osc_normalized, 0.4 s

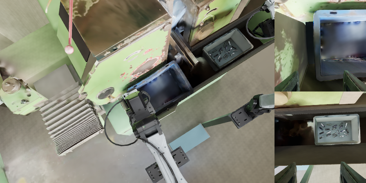R 286 -403 519, 45 3 -89, -3 -100 -4, 53. L 286 223 467, 46 -4 -89, -3 -100 3, 53. Camera 126 230 1274, 27 -5 -96, -52 -85 -10

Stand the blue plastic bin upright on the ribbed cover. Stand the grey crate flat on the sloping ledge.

[0.026, -0.284, -0.187, 0.007, 0.007, 0.001, -0.07, 0.019, 0.000, -0.293, 0.001, 0.001, -0.003, -0.05]
